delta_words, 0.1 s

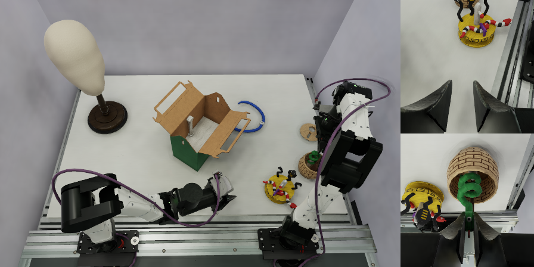R 442 815 446, -2 100 -4, 100 2 -5, 10. L 112 844 292, 90 21 38, 39 1 -92, 30. Camera 952, 1 85 53, 100 -1 0

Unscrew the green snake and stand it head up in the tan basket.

R right 3 down 8 away 3 tipaway 3 ccw 1 tipright 1 close 10 L right 0 open 1
